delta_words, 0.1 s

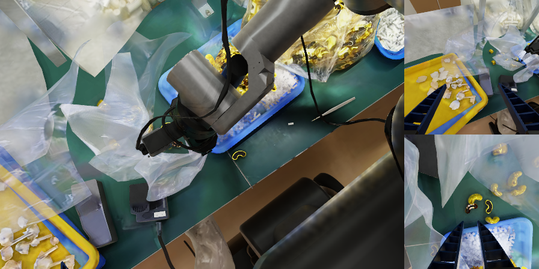R -33 845 175, -19 98 -2, -50 -8 86, 26. L -267 654 -99, -22 57 79, 96 -2 28, 102. Camera 895, 0 98 20, 100 0 0

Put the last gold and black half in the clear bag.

R right 60 down 2 near 23 tipnear 1 cw 5 tipright 6 open 1
